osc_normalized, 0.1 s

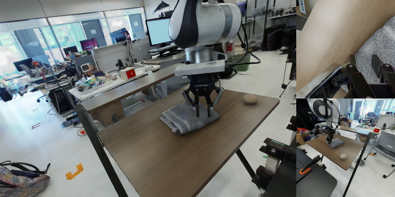R 570 47 46, -16 20 -97, 87 50 -4, 32. Camera 285 416 341, 80 -45 -40, -56 -80 -21

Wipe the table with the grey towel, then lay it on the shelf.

[-0.001, -0.002, -0.019, 0.000, 0.000, 0.000, 0.26]
